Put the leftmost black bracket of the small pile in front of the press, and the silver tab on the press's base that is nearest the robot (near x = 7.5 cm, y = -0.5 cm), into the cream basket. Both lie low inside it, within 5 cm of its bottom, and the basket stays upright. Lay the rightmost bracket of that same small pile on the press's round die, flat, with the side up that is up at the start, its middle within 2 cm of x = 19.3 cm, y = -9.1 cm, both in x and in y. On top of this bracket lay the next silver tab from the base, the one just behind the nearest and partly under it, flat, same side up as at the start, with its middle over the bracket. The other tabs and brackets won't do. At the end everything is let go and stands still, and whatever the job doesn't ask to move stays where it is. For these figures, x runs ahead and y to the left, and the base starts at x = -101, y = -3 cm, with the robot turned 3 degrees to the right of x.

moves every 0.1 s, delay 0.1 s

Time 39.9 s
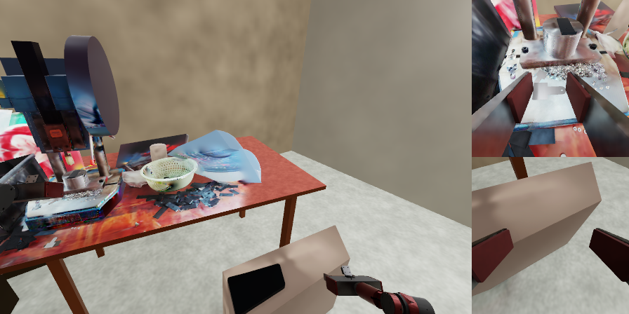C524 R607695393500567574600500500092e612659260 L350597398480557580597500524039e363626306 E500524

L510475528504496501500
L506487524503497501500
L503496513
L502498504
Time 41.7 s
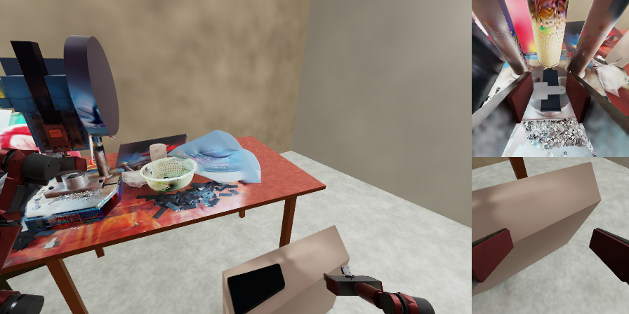C524 R607695393500567574600500500092e612659260 L350590423474553581595500530039e368616318 E500524

L499502503500499500514
L500500501500499500509
hold
hold
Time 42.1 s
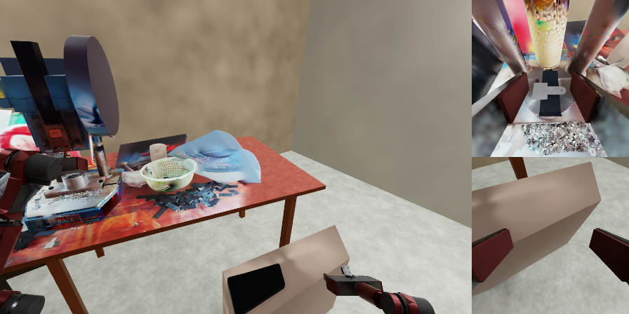C524 R607695393500567574600500500092e612659260 L350591424474553581595500531050e368616318 E500524

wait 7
L502496493
L505492486499500499500
L509492474498500499509
L512493464498500499509
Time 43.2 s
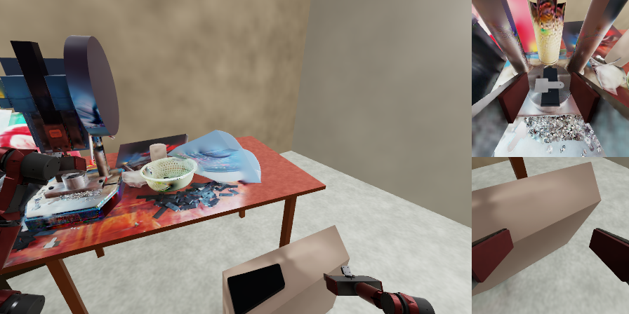C524 R607695393500567574600500500092e612659260 L351589420474554580595500531052e368616318 E500524

L513491459496500499524
L514491457494500498521
L511492467495500498518
L508493477496500499513
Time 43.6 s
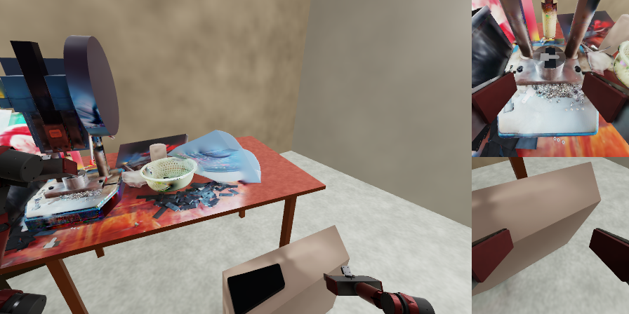C524 R607695393500567574600500500092e612659260 L356586403475560576595500531084e369615319 E500524

L504496488
L501498497
hold
hold
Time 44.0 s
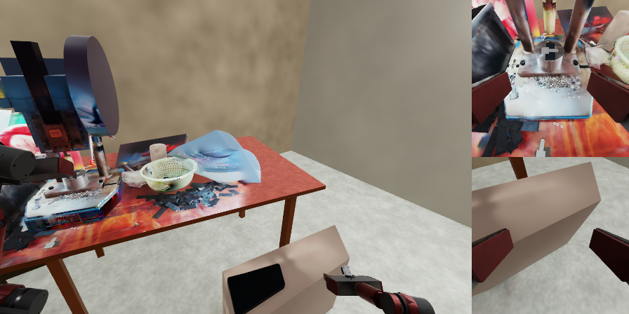C524 R607695393500567574600500500092e612659260 L358584398476562575595500531092e369613320 E500524

hold
hold
hold
hold
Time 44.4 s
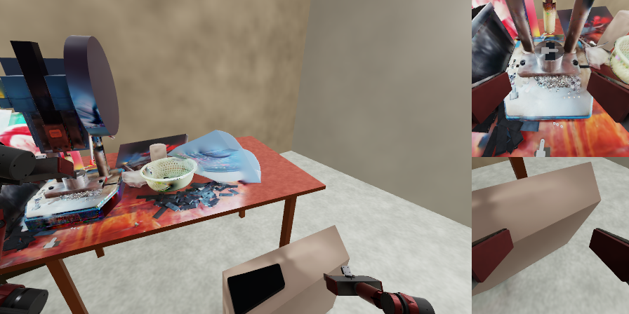C524 R607695393500567574600500500092e612659260 L358584398476562575595500531092e369613320 E500524

hold
hold
hold
hold
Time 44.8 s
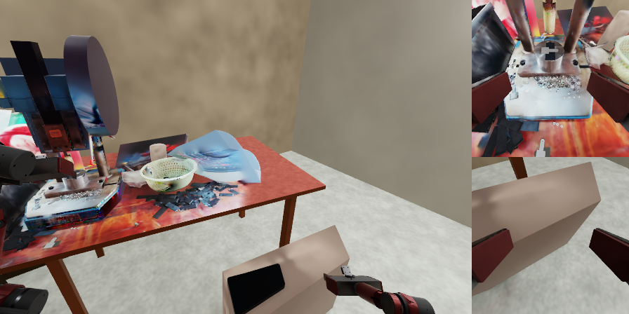C524 R607695393500567574600500500092e612659260 L358584398476562575595500531092e369613320 E500524

hold
hold
hold
hold
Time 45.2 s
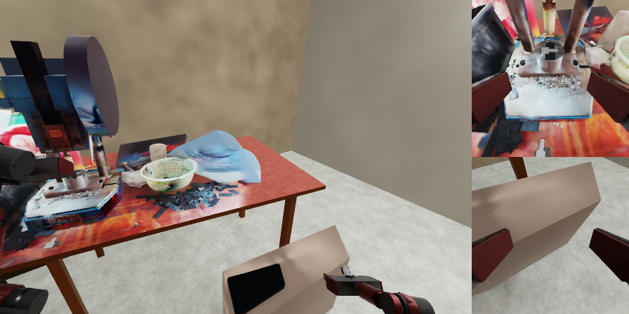C524 R607695393500567574600500500092e612659260 L358584398476562575595500531092e369613320 E500524

done
